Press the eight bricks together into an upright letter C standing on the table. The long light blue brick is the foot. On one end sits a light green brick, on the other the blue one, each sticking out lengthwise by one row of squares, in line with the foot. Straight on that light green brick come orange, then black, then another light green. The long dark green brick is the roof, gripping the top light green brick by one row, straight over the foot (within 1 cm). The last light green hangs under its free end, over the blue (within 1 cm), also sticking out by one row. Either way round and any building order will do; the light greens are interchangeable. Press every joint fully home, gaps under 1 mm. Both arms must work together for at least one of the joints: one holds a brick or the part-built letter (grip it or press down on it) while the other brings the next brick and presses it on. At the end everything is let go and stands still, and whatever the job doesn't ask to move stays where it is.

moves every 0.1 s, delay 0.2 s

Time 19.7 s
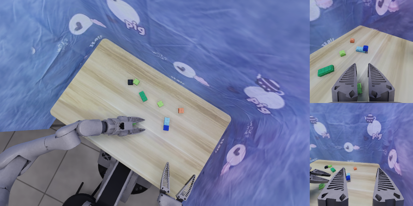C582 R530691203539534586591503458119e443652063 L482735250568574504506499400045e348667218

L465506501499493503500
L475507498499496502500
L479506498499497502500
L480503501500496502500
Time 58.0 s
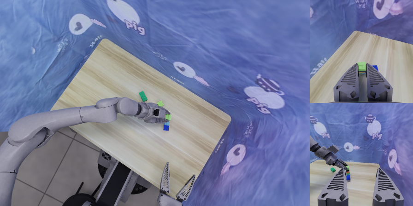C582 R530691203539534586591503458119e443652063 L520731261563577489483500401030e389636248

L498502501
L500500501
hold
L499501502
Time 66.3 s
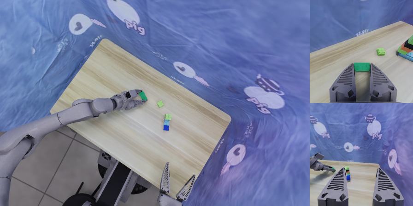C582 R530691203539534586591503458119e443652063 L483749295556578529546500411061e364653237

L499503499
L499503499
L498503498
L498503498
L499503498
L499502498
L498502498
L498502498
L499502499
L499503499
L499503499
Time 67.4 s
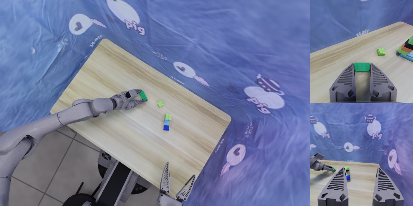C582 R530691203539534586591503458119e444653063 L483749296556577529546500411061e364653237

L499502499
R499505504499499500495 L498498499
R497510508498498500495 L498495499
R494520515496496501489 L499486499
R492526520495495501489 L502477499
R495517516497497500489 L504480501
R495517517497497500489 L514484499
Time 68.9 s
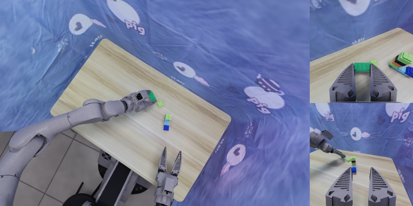C582 R522717221523549584596500473065e461678077 L500738293554578532550502413061e378654240

R494525521495495500489 L525494496
R495525521495495501490 L511499499
R495521520496496500495 L502503503
R497512513498498500500 L503500502
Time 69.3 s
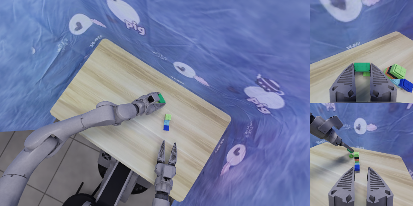C582 R519728229517555582598500480047e468685085 L510737290553578532551501414061e387656239

R499510509498498500500 L503499501
R498512509498498500500 L503499501
R497512510498497500500 L503499500
R498510508 L503499500
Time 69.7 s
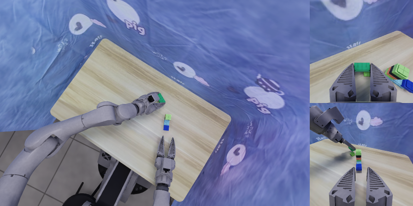C582 R518733234514558580599500483046e472688090 L510738290553578532551501414061e387656239

R498507506498499500500 L502500500
R498505505 L502500500
R500505505499499500500 L502499500
R500506504 L502499501
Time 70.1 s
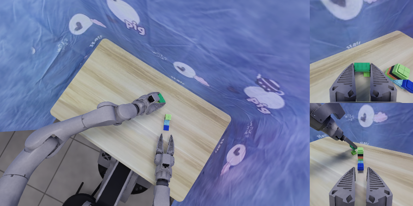C582 R516736236512560579599500485046e474690093 L510739290553578532551501414061e387656239

R499505504499499500500 L502499501
R498504504 L502499501
R499503503 L502499500e498496503
R499502502 Le498496503
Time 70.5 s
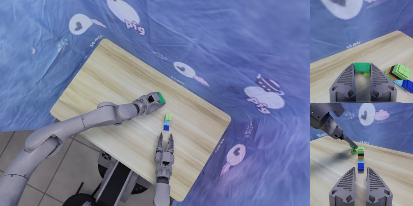C582 R516738238511560579599500486046e475690095 L510739290554578532551501414061e387656239

L501496503
L500498501
hold
hold
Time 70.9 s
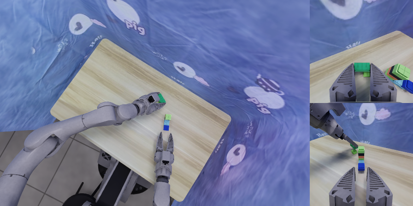C582 R516738238511561579599500486046e475691095 L510739290554578532551501414061e387656240

hold
hold
hold
hold
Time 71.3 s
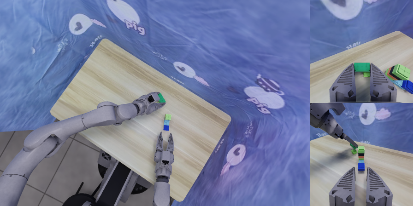C582 R516739238511561579599500486046e475691096 L510739290554578532551500414061e387655240

L495501499
L489503499
L487506499
L489507499
L494506498
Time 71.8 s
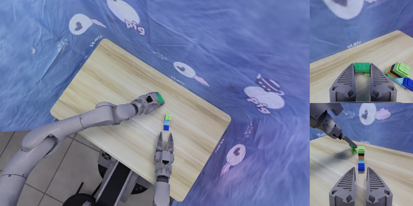C582 R516738238511561579599500486046e475691096 L507740290554578533551501414061e384656240

L497506498
L499505498
L500504499
L499504499
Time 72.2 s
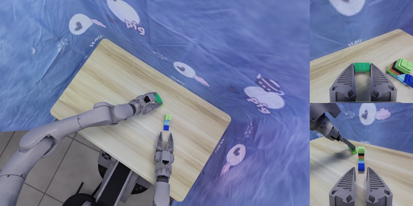C582 R516738238511561579599500486046e475691096 L506741290554578532551500414061e383656239

L499505500
L499505500
L499506500
L499506500
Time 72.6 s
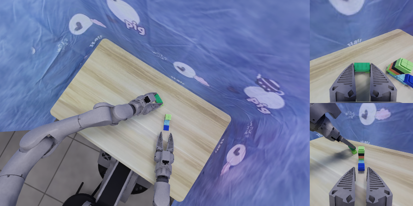C582 R516738238511561579599500486046e475691096 L506742290554578532551500414061e383656239

L499506500
L499505500
L500505500
L499506500
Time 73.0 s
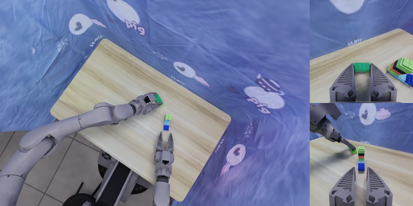C582 R516738238511561579599500486046e475691096 L506743290554578532551500414061e383656239

L497506500
L497505500
L496505499
L497504499
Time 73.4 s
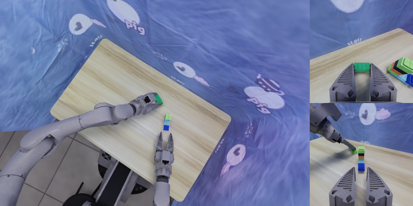C582 R516738238511561579599500486046e475691096 L506744290554578532551500414061e383657239

L498504499
L498503500
L499502500
L499502500
L498502500
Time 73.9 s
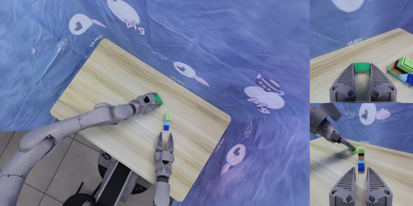C582 R516738238511561579599500486046e475691096 L506744290554577532551500414061e383657239

L498502500
L498502500
L498502500
L498502500
L498502500
L498502500
L499502500
L499502500
L498502500
L498502500
L498502500
L498497500
L498492499
L500480498
L504469497500501499500
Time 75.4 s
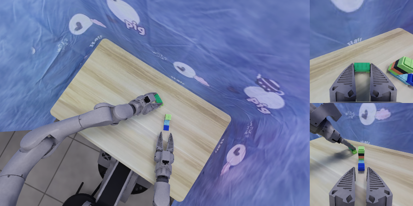C582 R516738238511561579599500486046e475691096 L505744290553578532551501414061e382656239

L509464491501506498500
L511464486500509499500
L511466485500509499500
L513467484500510499500
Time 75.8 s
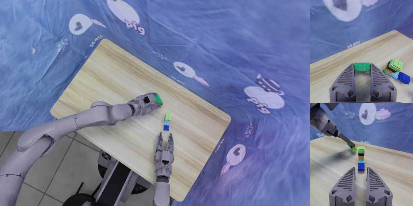C582 R516738238511561579599500486046e475691096 L506733286555578528545500411061e381653241

L514468480500512499500
L515467479500512499500
L517473477500514499500
L519479473500516499500e505469512
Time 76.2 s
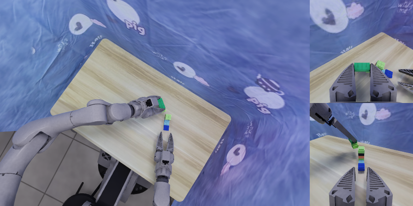C582 R516738238511561579599500486046e475691096 L511722278559578519531499405061e382646244

L514483484501511498500e503473509
L517483486502511497500
L520490473500516498500
L517490482501512498500
